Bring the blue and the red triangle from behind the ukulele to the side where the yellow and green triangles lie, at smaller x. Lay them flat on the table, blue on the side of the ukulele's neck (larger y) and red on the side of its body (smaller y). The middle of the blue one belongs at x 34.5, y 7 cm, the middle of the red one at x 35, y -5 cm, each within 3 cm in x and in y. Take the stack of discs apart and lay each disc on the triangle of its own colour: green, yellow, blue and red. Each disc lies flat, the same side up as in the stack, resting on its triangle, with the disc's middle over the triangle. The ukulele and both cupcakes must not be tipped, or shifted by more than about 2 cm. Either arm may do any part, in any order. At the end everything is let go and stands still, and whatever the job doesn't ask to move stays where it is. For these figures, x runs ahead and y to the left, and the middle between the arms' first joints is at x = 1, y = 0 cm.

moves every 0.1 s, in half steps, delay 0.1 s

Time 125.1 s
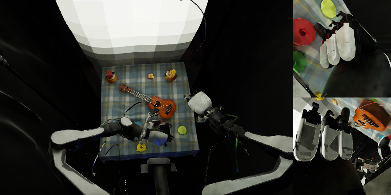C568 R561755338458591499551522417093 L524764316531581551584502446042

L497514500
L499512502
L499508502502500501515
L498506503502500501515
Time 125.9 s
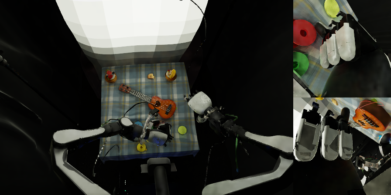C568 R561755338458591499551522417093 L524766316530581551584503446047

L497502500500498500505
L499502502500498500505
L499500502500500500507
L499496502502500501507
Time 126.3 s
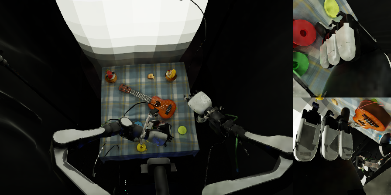C568 R561755338458591499551522417093 L524766316530580551584502446048

L499496502502500501506
L500498500500500500505
L498498503500500500505
L498498503500500500505
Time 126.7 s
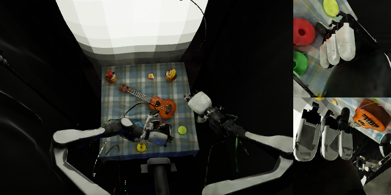C568 R561755338458591499551522417093 L524766316530581551584503446050

L498498503500498500505
L498498503500498500505
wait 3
L499488502500500500506
L500478503500500500506
L500462503503500500506
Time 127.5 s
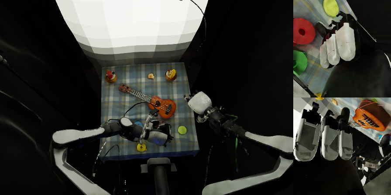C568 R561755338458591499551522417093 L523765316530581550584502446051

L500450503503500500505
L490430497503500500505
L478412493503500500505
L455412486503500500505
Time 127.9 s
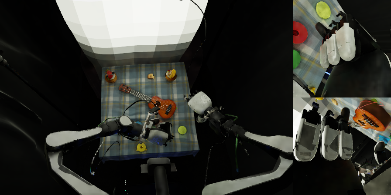C568 R561755338458591499551522417093 L523755315529582550584503446052

L439418482504498498505
L438448483
L450472490
L462486494
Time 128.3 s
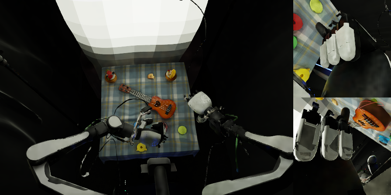C568 R561755338458591499551522417093 L513743312529581551584503447052

L473490492
L480492493
L482492494
L484494495
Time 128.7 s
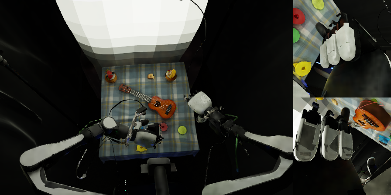C568 R561755338458591499551522417093 L509741310529581551584503447052

L484494495
L484494495
L488496496
L494498498
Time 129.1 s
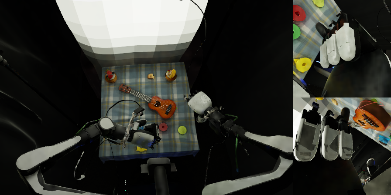C568 R561755338458591499551522417093 L507740309529581551585503447052

hold
hold
hold
hold
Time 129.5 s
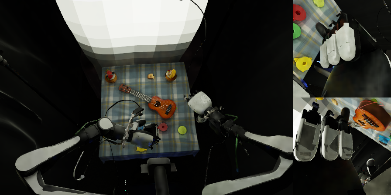C568 R561755338458591499551522417093 L506740309529581552585503447052

hold
hold
hold
hold
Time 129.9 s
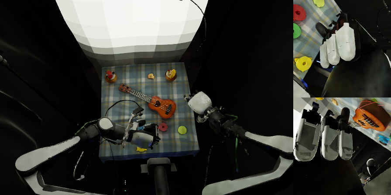C568 R561755338458591499551522417093 L506740309529581551585503447052

hold
hold
hold
hold
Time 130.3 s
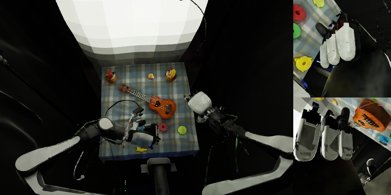C568 R561755338458591499551522417093 L506740309529581551585503447052

hold
hold
hold
hold
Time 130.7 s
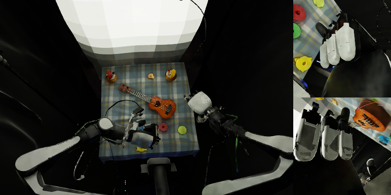C568 R561755338458591499551522417093 L506740309529581551585503447052

done
